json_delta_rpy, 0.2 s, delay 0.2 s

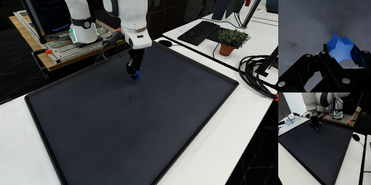R 536 -29 66, 0 0 -100, -45 89 0, 42. Camera 912 -364 469, -50 48 -72, 67 74 3

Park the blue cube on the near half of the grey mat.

{"arm": {"position": {"x": -11.1, "y": 8.8, "z": -5.5}, "grip": 0.02}}
